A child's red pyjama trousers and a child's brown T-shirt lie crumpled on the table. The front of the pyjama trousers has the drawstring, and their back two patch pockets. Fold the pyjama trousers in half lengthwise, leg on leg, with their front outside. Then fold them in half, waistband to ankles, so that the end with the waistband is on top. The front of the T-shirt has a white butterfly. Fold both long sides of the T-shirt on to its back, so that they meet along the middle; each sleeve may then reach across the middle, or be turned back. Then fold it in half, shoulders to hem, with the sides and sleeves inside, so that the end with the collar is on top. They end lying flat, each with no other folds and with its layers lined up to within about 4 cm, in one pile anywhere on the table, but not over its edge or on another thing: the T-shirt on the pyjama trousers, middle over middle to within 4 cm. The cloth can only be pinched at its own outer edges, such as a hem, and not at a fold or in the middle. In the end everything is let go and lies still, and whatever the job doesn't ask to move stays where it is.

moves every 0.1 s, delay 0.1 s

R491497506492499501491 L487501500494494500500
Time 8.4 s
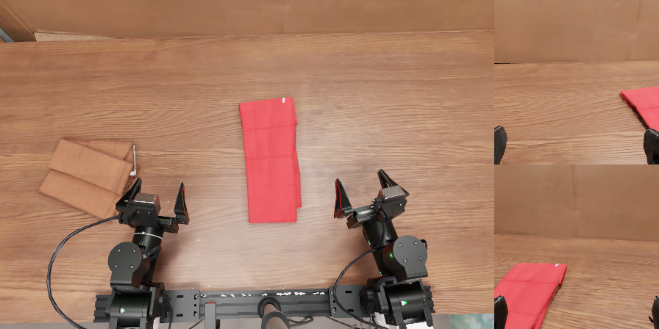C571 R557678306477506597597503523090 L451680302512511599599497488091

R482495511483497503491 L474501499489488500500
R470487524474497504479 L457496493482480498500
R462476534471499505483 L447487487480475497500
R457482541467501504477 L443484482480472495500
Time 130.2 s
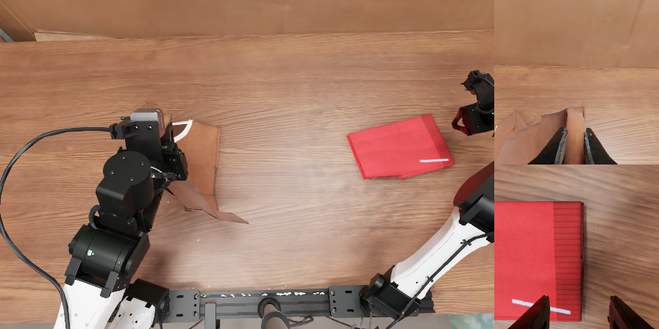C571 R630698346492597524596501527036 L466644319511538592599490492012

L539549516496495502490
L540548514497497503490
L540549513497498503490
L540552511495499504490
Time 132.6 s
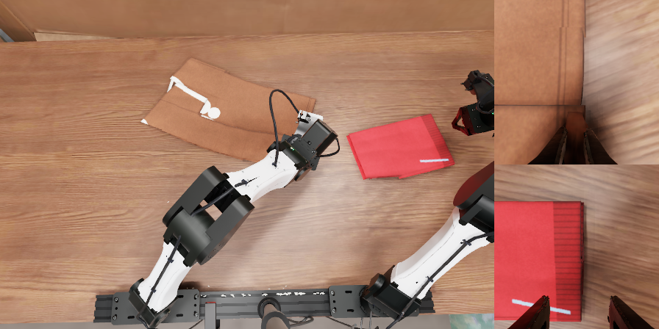C571 R630698346492597524596501527036 L533719340517582554595500469012

L501504499
L501503499
L500503498
L500503498
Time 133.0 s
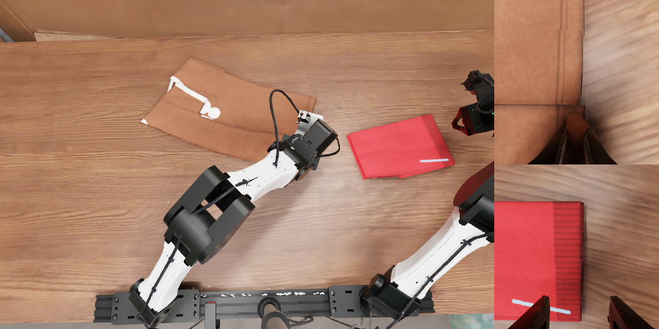C571 R630698346492597524596501527036 L533720340518582554595500469012

L500503498
L500503498
L500502498
L500502498
L500502498
L499502499
L499502499
L499501500
L499501500
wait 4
L499501500500499501525
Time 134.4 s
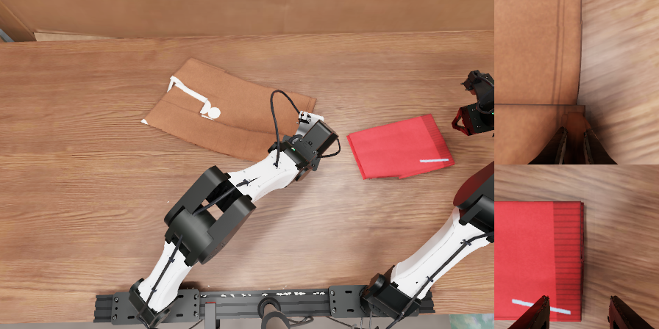C571 R630698346492597524596501527036 L533720340518583553595500469012

L499501500500499500525
L500500501500499500517
L500497501
L500497502
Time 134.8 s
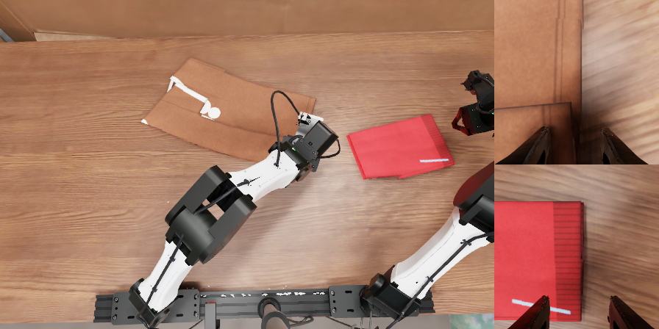C571 R630698346492597524596501527036 L533721339517583552595501469035

L500497502
L498490495
L496484487
L492466482
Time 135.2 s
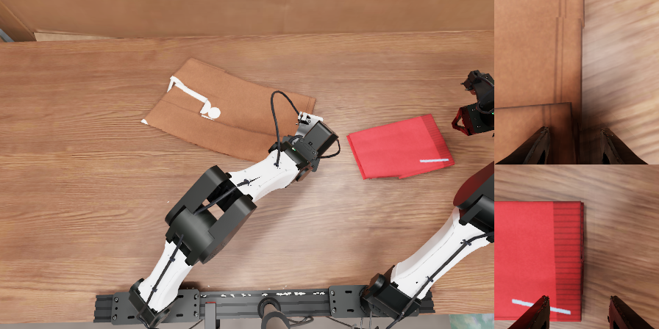C571 R630698346492597524596501527036 L533721339516584552595500469035

L488449478
L481438487502498499500
L475434496504496498500
L459448501502494499500
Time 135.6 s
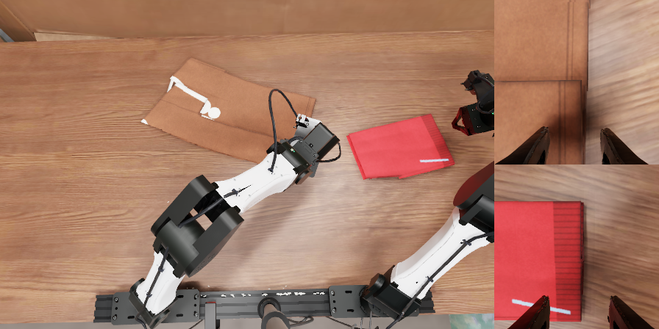C571 R630698346492597524596501527036 L528709331513586548595503469035

L446460505500492500500
L431471507498489502500
L429477504497490502500
L430479499496491501500
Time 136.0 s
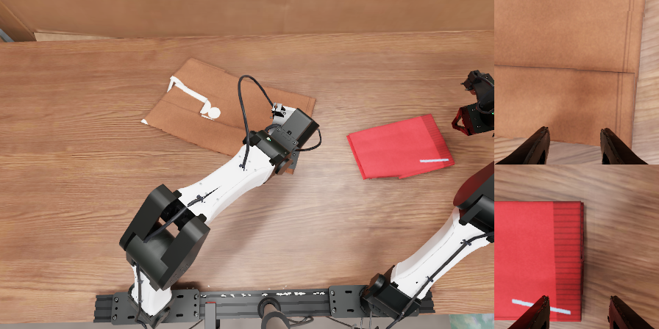C571 R630698346492597524596501527036 L509702333505589546598505481035

L431479496495492501500
L432479493495493501500
L433480491496493500500
L433481488495494499500
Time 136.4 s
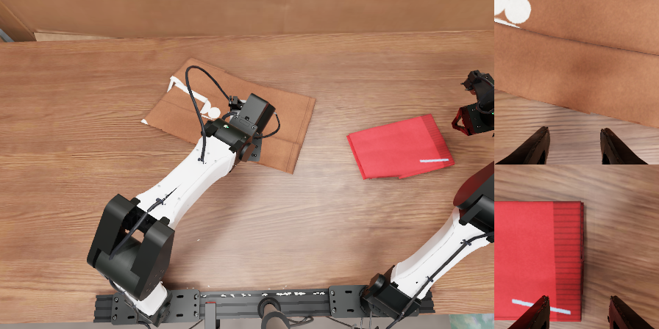C571 R630698346492597524596501527036 L486698332497592538600506493035

L434482485495494499500
L435483482495494498500
L437484479495494498500
L438484477495494497500
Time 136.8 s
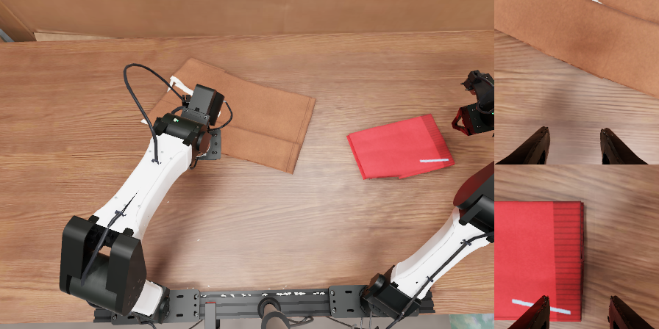C571 R630698346492597524596501527036 L463694328492595529600506506035

L439485475495494497500
L440486472495494496500
L442486470496494495500
L444486468496494494500
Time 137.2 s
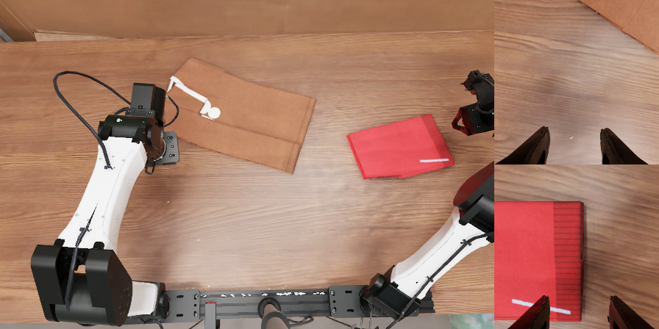C571 R630698346492597524596501527036 L440691320492598519598505519035

L445486467496494494500
L466488478499499496500
L487488492503503498500
L500487501505505499500
